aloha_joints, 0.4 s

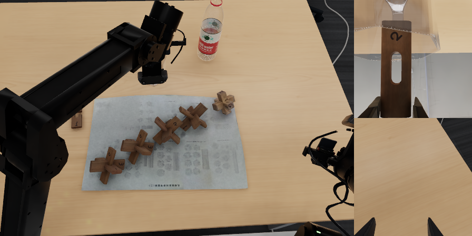R joints -20 31 34 -43 0 0, 203 -379 142, 67 -26 -70, -37 -93 0, 45. L joints -35 127 115 -33 -30 156, 527 32 153, 77 5 -64, -4 100 3, 28. Camera -1 4 704, 46 -5 -88, -5 -100 3
[-0.610, 2.208, 2.003, -0.571, -0.517, 2.717, 0.32, -0.351, 0.549, 0.594, -0.754, -0.001, 0.003, 0.52]

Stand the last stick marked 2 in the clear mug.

[-0.612, 2.202, 1.880, -0.436, -0.519, 2.712, 0.00, -0.351, 0.549, 0.594, -0.754, -0.001, 0.003, 0.52]
